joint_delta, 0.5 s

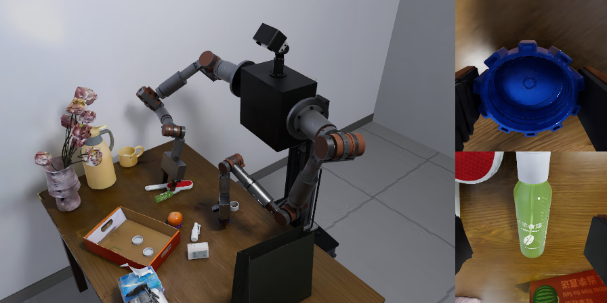R joints -45 58 22 -109 35 90 -105, 506 -240 71, 33 3 -94, -8 100 0, 70. L joints -98 -105 153 -98 -1 113 -48, 379 73 38, 0 0 -100, -48 -88 0, 54. Torso joints 552. Base. Head 0 50. Camera 1065 1203 1307, -44 -70 -56, -85 53 0

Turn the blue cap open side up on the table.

R500500500500500500500501 L500501500505500494500495 B500500500 E500499
